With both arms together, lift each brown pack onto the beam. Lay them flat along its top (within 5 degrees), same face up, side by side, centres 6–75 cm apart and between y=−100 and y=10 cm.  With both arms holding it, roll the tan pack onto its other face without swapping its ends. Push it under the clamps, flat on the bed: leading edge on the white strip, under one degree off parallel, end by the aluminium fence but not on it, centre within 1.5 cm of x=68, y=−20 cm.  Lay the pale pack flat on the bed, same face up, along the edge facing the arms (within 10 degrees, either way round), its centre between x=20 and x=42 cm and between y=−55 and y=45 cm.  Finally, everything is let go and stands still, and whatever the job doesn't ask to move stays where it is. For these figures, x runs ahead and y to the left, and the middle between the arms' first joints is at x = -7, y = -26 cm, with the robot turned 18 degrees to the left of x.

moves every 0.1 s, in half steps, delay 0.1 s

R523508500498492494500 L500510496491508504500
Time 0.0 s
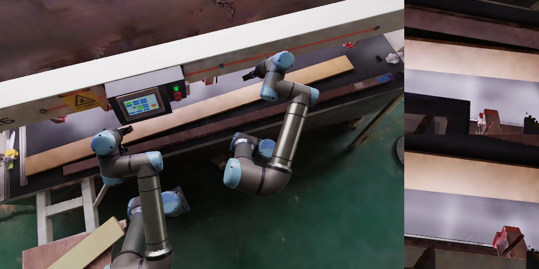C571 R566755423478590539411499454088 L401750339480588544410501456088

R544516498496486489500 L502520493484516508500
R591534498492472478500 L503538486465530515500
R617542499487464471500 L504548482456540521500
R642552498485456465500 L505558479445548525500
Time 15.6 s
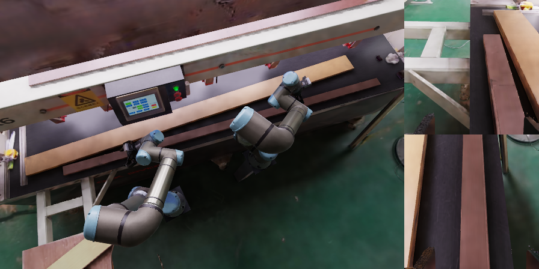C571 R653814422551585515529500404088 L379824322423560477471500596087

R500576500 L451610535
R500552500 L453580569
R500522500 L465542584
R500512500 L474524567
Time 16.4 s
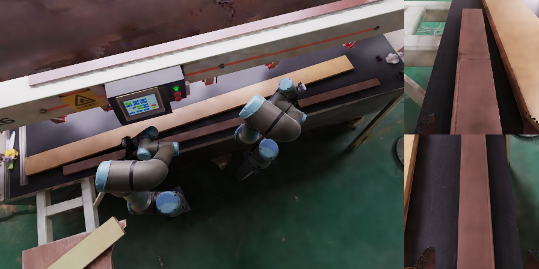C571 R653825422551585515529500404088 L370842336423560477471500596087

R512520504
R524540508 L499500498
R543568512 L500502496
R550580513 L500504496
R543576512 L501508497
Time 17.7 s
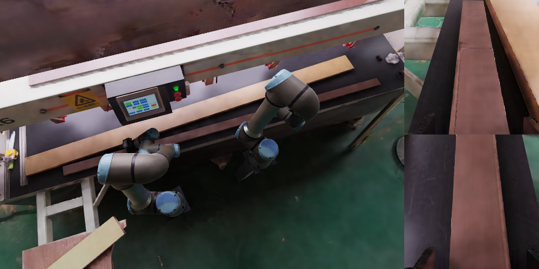C571 R665848425551585515529500404073 L370847336423559477471500596071

R499500498500500500460 L499500498500500500460
R499500498500500500460 L500500500500500500460
R499500498500500500460 L500500500500500500460
R499500498500500500460 L500500500500500500460
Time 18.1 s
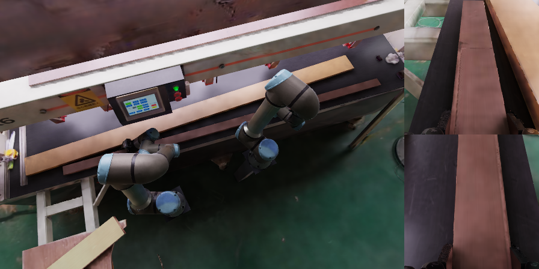C571 R664848425551585515529500404058 L370847336423559477471500596058

R499500498500500500460
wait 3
R501484497 L502482499
R501466497 L501466497
R503448475 L505450473
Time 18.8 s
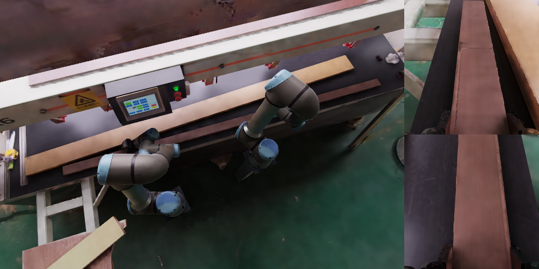C571 R664846425551585515529500404058 L370845335423559476471501596058

R505444456 L508448448
R476434464500498500490 L484436442500498500490
R447426494 L459426458500496500490
R437434513500496500490 L448434477
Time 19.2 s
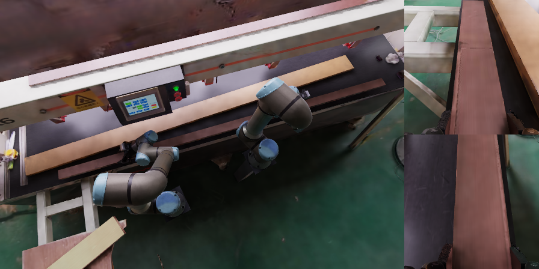C571 R661835420550585515530500405058 L367834327423559476470501595058

R452448514 L460450485
R477474507 L481476494
R489486506 L491488499
R503496501
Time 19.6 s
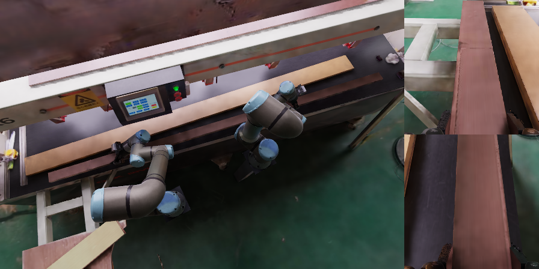C571 R654829421550585516531499405058 L362828324424559475469501595058

R503496501
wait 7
R496476500 L497476497
R492452496 L492452496500498500490
R485406495 L484404491
R480378493 L481376488
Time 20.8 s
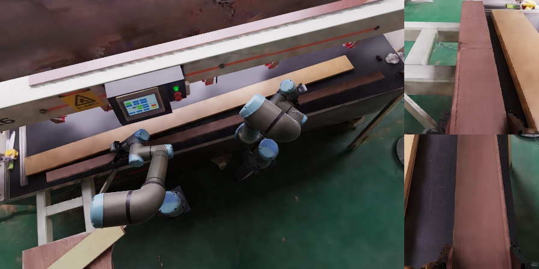C571 R653822421550585516531499405058 L361821324424559475469501595058

R480348493 L482348487
R486340492 L486342490
R495336491 L492338495
R497336493 L495338498
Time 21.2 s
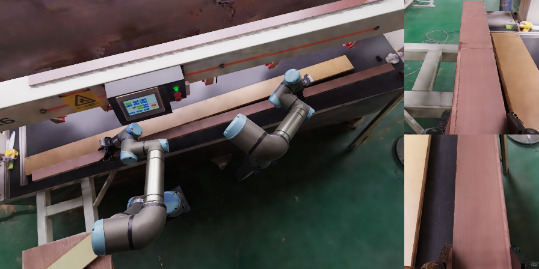C571 R651794419550585516531499405058 L358793322424560475469500595058

R501336491 L497338499
R502336493502500499490 L497338499
R504338492 L499338498502500499490
R504336492 L500336500
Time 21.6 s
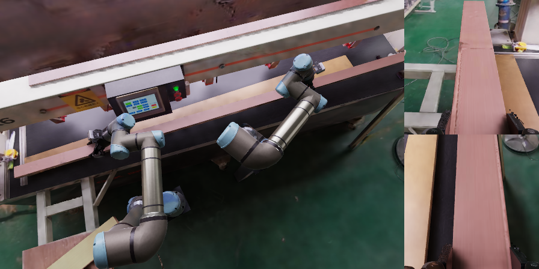C571 R651764418550585516531500405058 L358763322424560475469500595058

R504336494 L500338500
R502336495 L498338501
R498342511503500501490 L494344517502502499490
R493344526 L487346533
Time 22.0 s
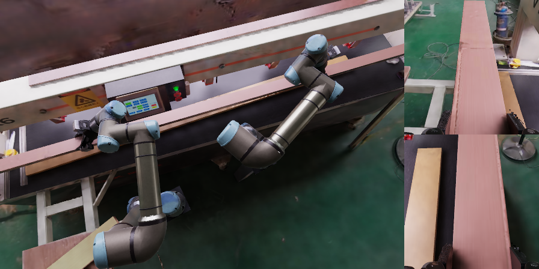C571 R651733417551585517531501405058 L358734323424560476469499595058

R481376569 L474374578
R472404600500502500490 L466404609501500502490
R461454634503502501490 L455452643
R459478641 L453478648503500501490
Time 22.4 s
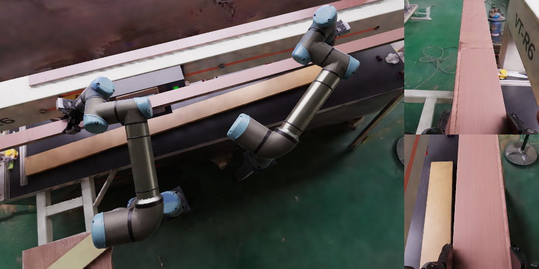C571 R647714432551584518530502405058 L353715341423560477470498595058

R455506647 L450500656
R456504649503500501490 L452504655503502501490
R457510647 L452508655
R457508647503502501490 L453506652
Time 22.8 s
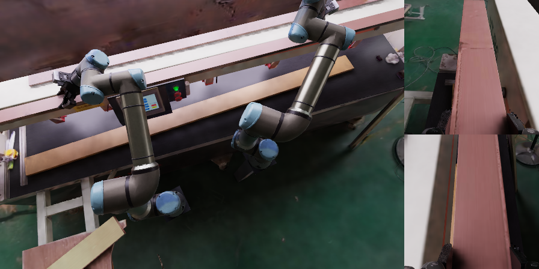C571 R639714459550585519530504405058 L344715369423560479471496596058

R463512618 L459508624503500501490
R472514596 L468512597
R484522555 L481520556
R490526536 L486520537
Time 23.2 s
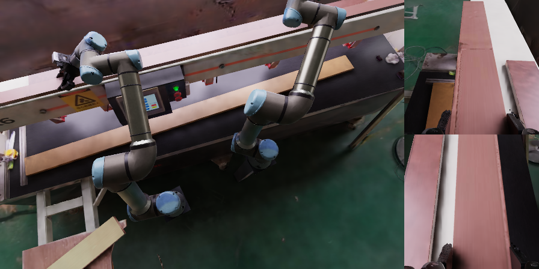C571 R633716478550585519529505404058 L338717389422560480471495596058

R496532512 L494528513
R498536507 L496534508
R501536502 L498534501
R500530500 L497528499
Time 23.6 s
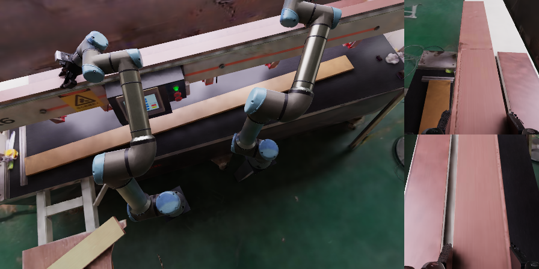C571 R633722479550585519529505404058 L338723391422560480471495596058

R500518500 L499516498
R500508500 L499506498
hold
hold
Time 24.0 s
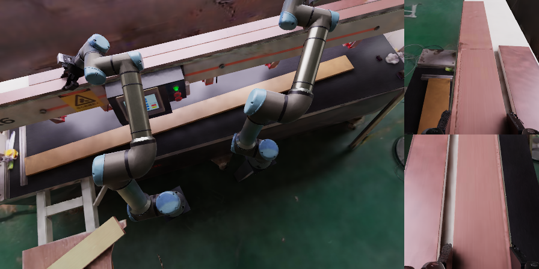C571 R633724479550585519529505404058 L338725390422560480471495596058

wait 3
R500500500502500499519 L497498499500500500518
R500500500502500499519 L497498499500500500518
R500500500500500500519 L497498499500500500518
R498504501499500503515 L500502500500500500514
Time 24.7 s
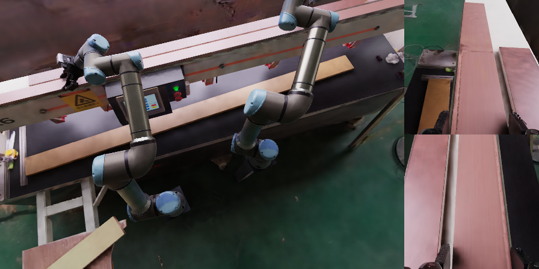C571 R633724479550584520529505404073 L337724390422560480471495596075

R498482501 L501480502
R499462503 L501458502
R508446486 L510442481
R515450471 L518448463
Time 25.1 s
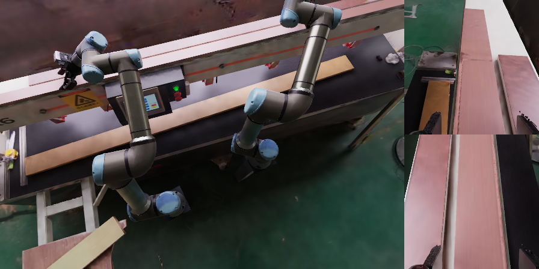C571 R633717479550584520529506404076 L337718389422560480471494596076

R530476431496500501500 L540470412497500499500
R541494404 L553492380495500498500
R551514380496500500506 L566512347495500498505
R555512379496498500506 L568512346495500498505
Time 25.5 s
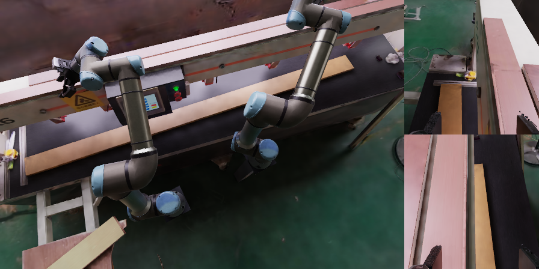C571 R640714463550584519528504404076 L346714370423560479471497596076

R554514377496498500508 L569512344497500499508
R554514377496500500500 L568512346496500500500
R552514382496500501505 L565512349497502499505
R551512387 L563512355495502498500
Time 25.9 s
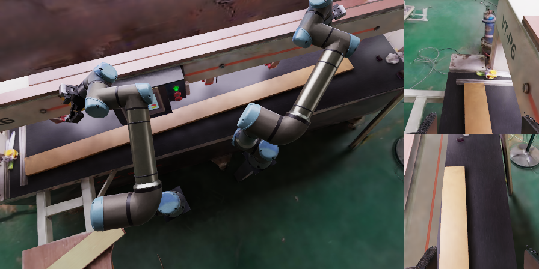C571 R650715441551584517529502404084 L358716341423559477471498596084

R540512412496500501500 L551510385
R528510434 L539508415
R512508470 L519506461
R506506487 L509506484
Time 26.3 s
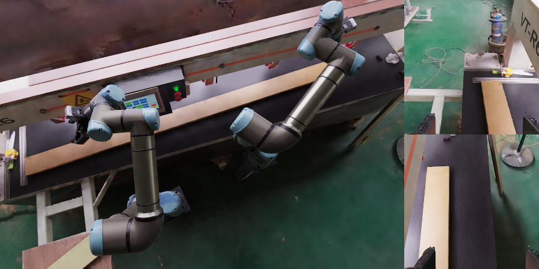C571 R656716427551584515528500404087 L365716324423560477471499596086

R499506503 L501504502
R499506503 L501504502
R499506503 L501504502
R499506503 L501504502
R499506503 L501504502
R499506503 L501504502
R501504502 L501504502
L501504502
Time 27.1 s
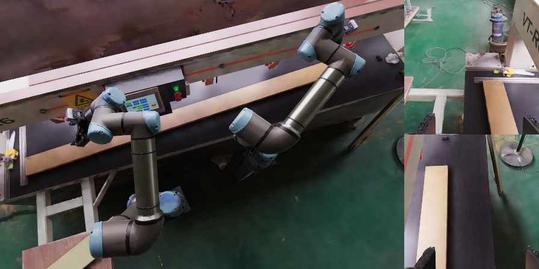C571 R656717427551585515528500404087 L365717324423560477471500596086

hold
hold
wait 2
R513520506503498501500 L485520501502500499500
R526540514505498502500 L470540501504500499500
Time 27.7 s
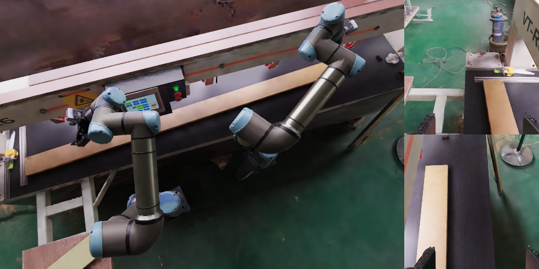C571 R656717428550585516529500404087 L365718324423560477472500596086

R554580525510498505487 L438578500509500496488
R570600532515498505487 L419600501513500495488
R585624539517498506478 L402622501515500494478
R586628540520498507489 L402626501514500492489
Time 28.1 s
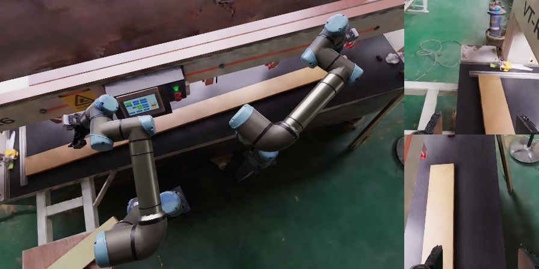C571 R668734433547585523530509405074 L352735325425564482471494596074

R590634541520498507480 L397630500514500492480
R590634541520498507489 L396632503514500492490
R591634543518498508480 L396632503515500494481
R590632541518498508489 L398632502514500492489
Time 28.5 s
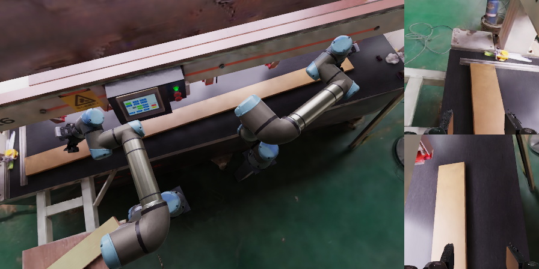C571 R684758441543584534530522407054 L333758325428568488471486595054

R590632541518498508480 L397632500516500492480
R590634541518498508489 L398634502516500492489
R589636543518498508480 L396634503517500494480
R588634542520498507489 L398634502514500492489
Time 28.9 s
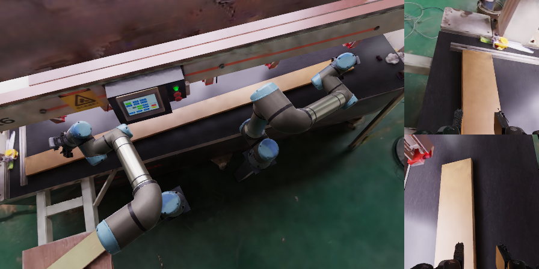C571 R701782448538581544530534411034 L314782326431572495470478593034

R587634544520498507480 L396632503514500492480
R588634546518498508489 L398632506514500492489
R576634561517498506482 L401630514515500494482
R569628575517498506491 L405630521513500495491
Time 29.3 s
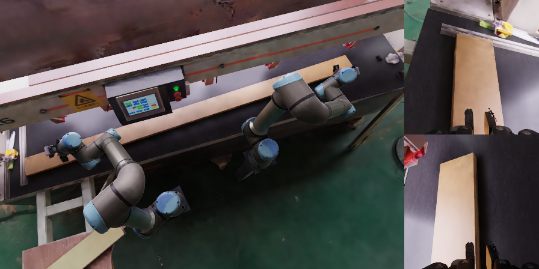C571 R716807457534577554529546416014 L296807327435576502469471590013

R542618595513498506487 L419620535511500496487
R524608609510498505495 L429608544509500496495
R492588627505500502495 L451586557506500498495
R477576633 L461574562
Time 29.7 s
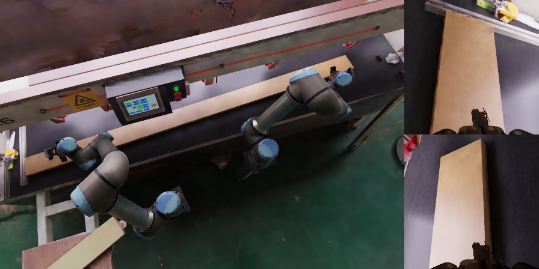C571 R722827475531574560529553420001 L283827334436577507468466589000

R462562638 L474560567
R462558632 L477558569
R466542613 L480540567
R470528597 L480528567
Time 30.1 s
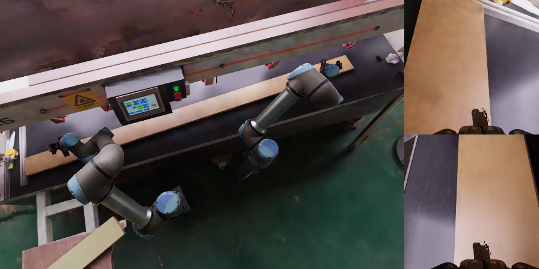C571 R715837499531574560528553420001 L279837346436577507468466588000

R477514575 L481512563
R478508566 L482508560
R488502537 L488502537
R494502517 L496500517
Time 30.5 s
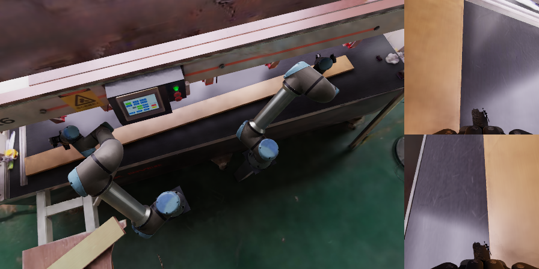C571 R711839511531574560529553420001 L275839356436577507468466588000

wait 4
R500504506 L499506503
R499510513 L498512505
R496522523 L495526510
R493532526 L495534515
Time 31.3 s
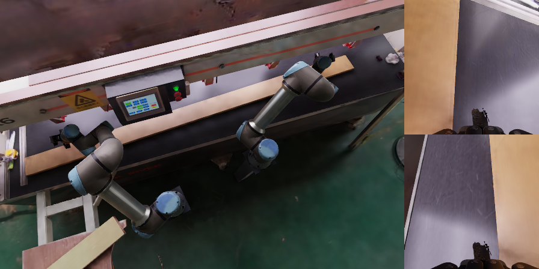C571 R711841513531574560528553420001 L275841357436577507468466589000

R493532522 L495536510
R494528513 L498530505
R500514500 L499516496
R502506493 L501508491
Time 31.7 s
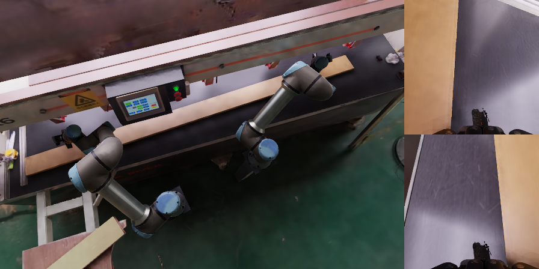C571 R710846516531574560528553420001 L275846358436577507468466588000

R503500486 L503502486
R504498483 L505500485
R505496485 L503496486
R505494485497500497500 L502496489497500499500
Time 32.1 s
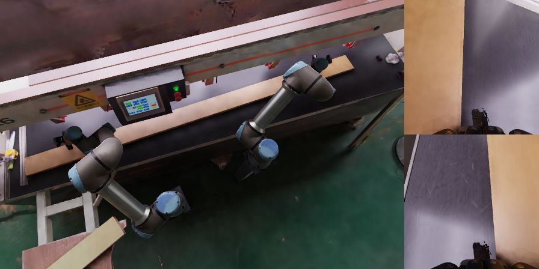C571 R711847514531574560528553420000 L276847356437577507468466589000

R506496483495500498500 L500496489
R507498480492500496500 L501498491495500498500
R507498480493500498500 L502496489
R509500478492500496500 L503498486495500498500
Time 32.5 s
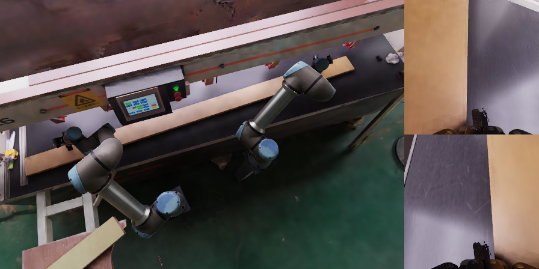C571 R712846511532575557529549418000 L276847354437578505468469589000

R513500465488502496500 L507498478493502498500
R515500456485502493500 L507498472490502497500
R522500438478502491500 L510498460490502497500
R523500431473502491500 L514498456490500497500
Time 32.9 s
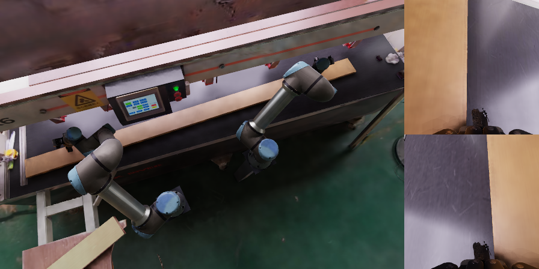C571 R714846504535579550530541414000 L278847350439579502469473591000

R526500422471502492500 L516498451493500498500
R526500422473502491500 L516498451
R526498422483502494500 L514498452500502500500
R527496424490502497500 L515498454
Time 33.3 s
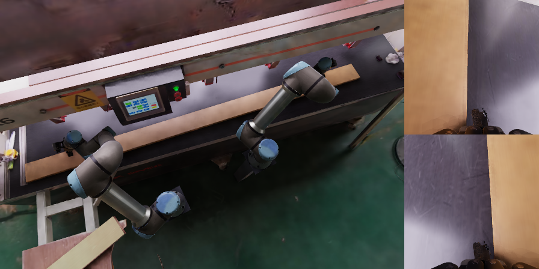C571 R718847491540584537531525408000 L281847342439579500469476592000

R527496424 L515496454501504497500
R528498426499500503500 L516496451502502495500
R526498426500500504500 L516496451502504493500
R525498424498502507500 L517498453504504492500
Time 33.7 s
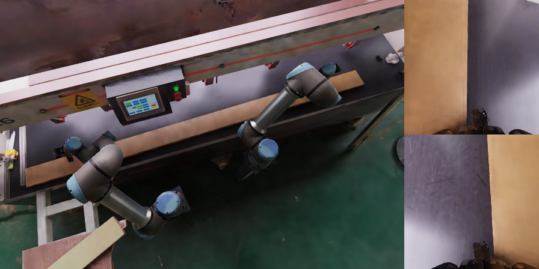C571 R723847478539585535531524408000 L284846334441581502470476592000

R523498425498502507500 L517498453504504492500
R525498424498500505500 L517498453503504490500
R525498424498500505500 L517498453501504491500
R524498422498500505500 L517500453502504493500
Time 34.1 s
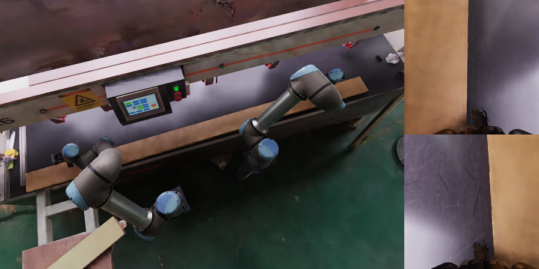C571 R727847464536587534529524408000 L287846326446584505471476593000

R523498430 L514500456502502495500
R519500437499500503500 L513500461
R515498456 L508498471
R511498466 L509500478499502498500
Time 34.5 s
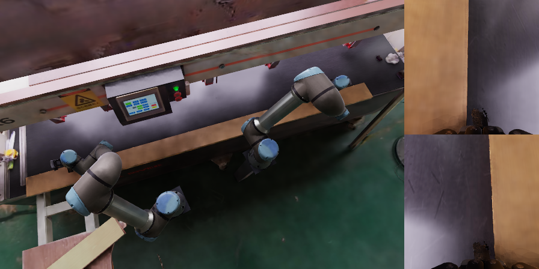C571 R731847453534588534528524407000 L289846319448585506471476593000

R506498483 L502500489
R503498490 L502500493
hold
hold
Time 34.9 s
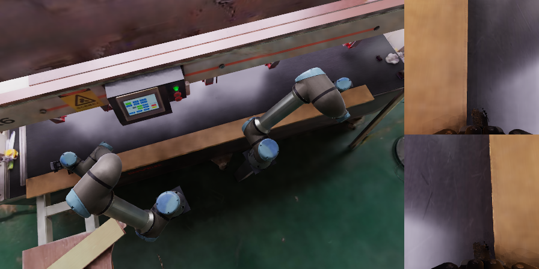C571 R732847451534588534528524407000 L289846318449586507472476593000

hold
R499478503 L498480501
R498460505 L498460505
R504450482510500505515 L487448477512500504515
R509454456522500509515 L478452448524502506515
R520462416537498514538 L467464401540502509538
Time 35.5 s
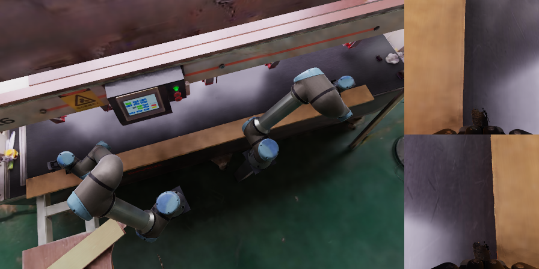C571 R732840448532587538527530409012 L288839313447584512473470591013

R522466400544498515527 L464468383546504508526
R525472386547498517540 L463474367551502511540
R525472386548498518535 L463476367549504511533
R521482396552498519536 L453486376554502512535
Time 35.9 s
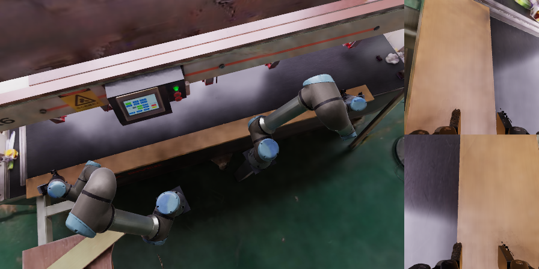C571 R736834429523575562524557421050 L281834291443574536477443579051

R517490408556498519525 L442494387558504512523
R507518440549498518517 L443518421551504511517
R504536460540498515505 L449536444542504510505
R498552490521498509500 L470550482521502505500
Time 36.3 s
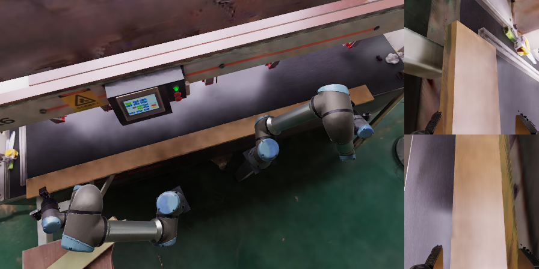C571 R739835416515555582517580443078 L272835275440554559483420557078

R496554501510500505500 L484552497510500503500
R495536510 L497534510
R498518505 L498516505
hold
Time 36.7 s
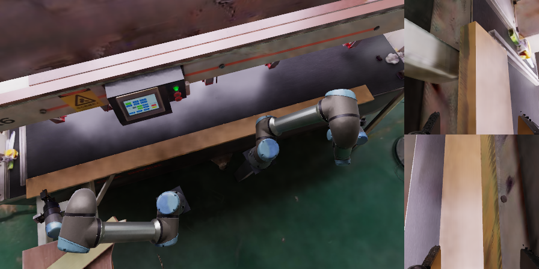C571 R738842416514552585516583447078 L270842274439551561484417554078

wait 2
R494514519 L494512519
R489524534 L490522536
R484536549 L485534551
R483538551 L486534552
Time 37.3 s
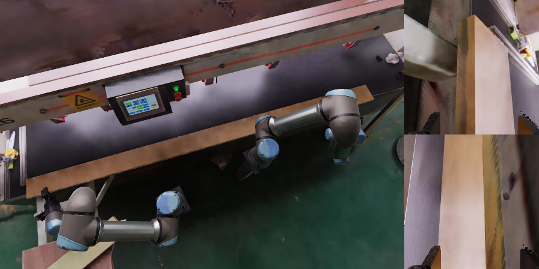C571 R737845421514551585516583447078 L268845279439551561484417554078

R485534544 L486532544
R489524534 L489524534
R496512517500500500460 L494514517500500500460
R498504507500500500460 L499506509500500500460
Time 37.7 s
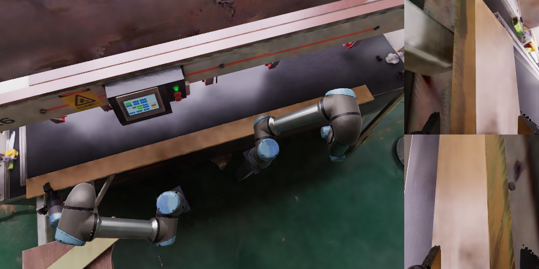C571 R735850428514551585516583447078 L266850286439551561484417554077

R502500499499500498460 L500502500500500500460
R502500499499500498460 L500502500500500500460
R500500500499500498460 L500502500500500500460
R500500500500500500460 L500502500500500500460
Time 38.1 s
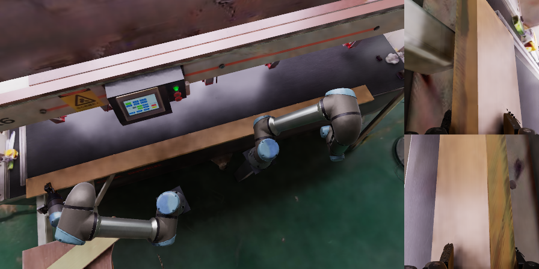C571 R735850428514552585516583447055 L266850286439551561484417554052

R500500500500500500460 L500502500500500500460
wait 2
R502492499 L500494500
R501484497 L501486497
R501474497 L501474497
R502466499499498498460 L501466497500500500460
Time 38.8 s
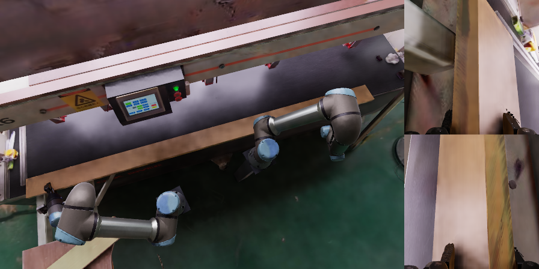C571 R735849427514552584515583447051 L267848286439551561484417554049

R502470499499498498460 L500470500500500500460
R501470502499500498460 L499468503500500500460
R502468506499500498460 L498466505500500500460
R500466506500500500460 L498464505501500502460
